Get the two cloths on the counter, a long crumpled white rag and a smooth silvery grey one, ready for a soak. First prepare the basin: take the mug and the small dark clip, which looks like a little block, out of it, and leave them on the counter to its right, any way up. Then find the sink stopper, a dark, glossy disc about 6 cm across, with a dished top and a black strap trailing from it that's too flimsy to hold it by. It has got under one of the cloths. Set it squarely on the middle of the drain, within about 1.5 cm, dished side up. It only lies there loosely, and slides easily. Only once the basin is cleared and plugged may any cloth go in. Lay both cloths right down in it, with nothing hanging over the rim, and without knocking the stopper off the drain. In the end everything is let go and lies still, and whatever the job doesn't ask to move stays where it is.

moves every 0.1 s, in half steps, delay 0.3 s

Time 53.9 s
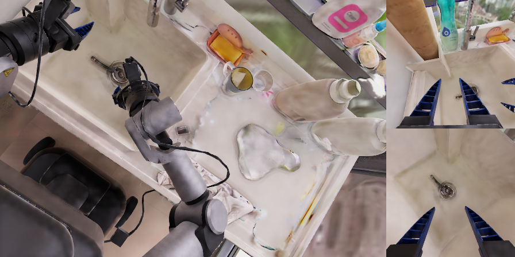C576 R505714292484587546595501532075e544655202 L470690335557556560571504429046e396688253

R566426438492490493500e559408458
R570432433492488491500
R561452436493490495500
R555464446495492496500
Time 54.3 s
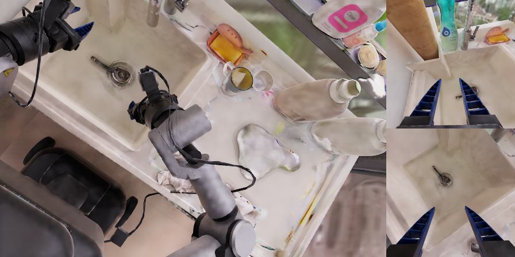C576 R515700280483591539593501538075e553644196 L470690335557556560571504429046e396688253

R549476448494490497500e523434451
R532486466496494497500e516438468
R538490465497494495500
R539494451495488496500
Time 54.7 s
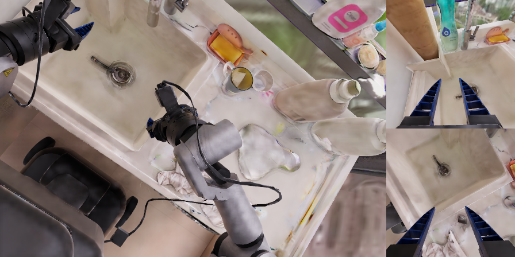C576 R526692267483593532589501546075e560630185 L470690335557556560571504429046e396688253

R550494442494488497500
R532496464496494500500e503464464
R535502464497494499500e501464465
R543506451496488497500
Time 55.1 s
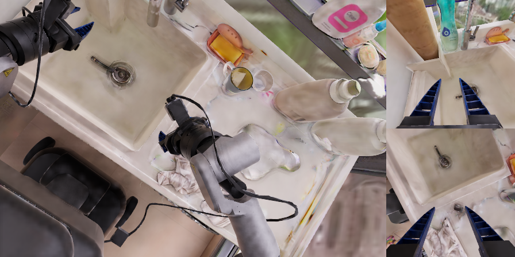C576 R533690258482594528585501553075e562622177 L470690335557556560571504429046e396688253

R552508441494488497500
R534506463496494497500
R534506463497494499500
R539508451497486499500
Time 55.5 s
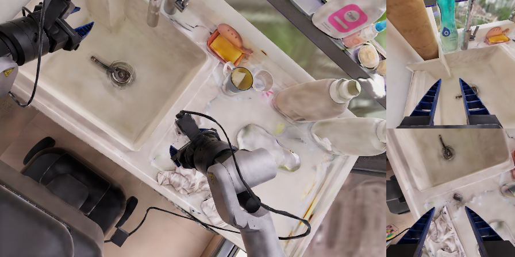C576 R539691249481595524580501560075e561617170 L470690335557556560571504429046e396688253

R550508442495488498500
R532506464496494497500
R534506463496494497500
R541508450496488497500
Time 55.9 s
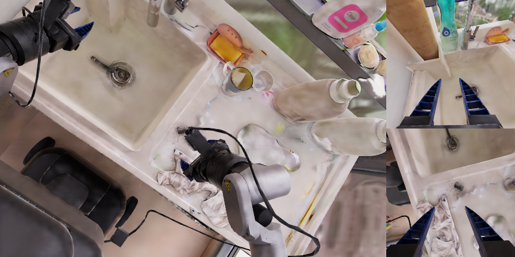C576 R547692239480596519574502567075e560612163 L470690335557556560571504429046e396688253

R551508439495488498500
R533506461496494500500
R534506463496494497500
R535506455496488497500
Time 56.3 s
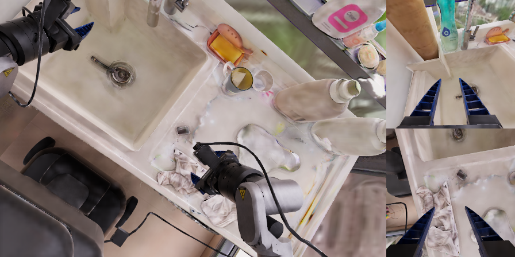C576 R554693231480597516568503573075e559609159 L470690335557556560571504429046e396688253

R540506452495492498500
R531506462496494500500
R522506474
R517506477497496499500
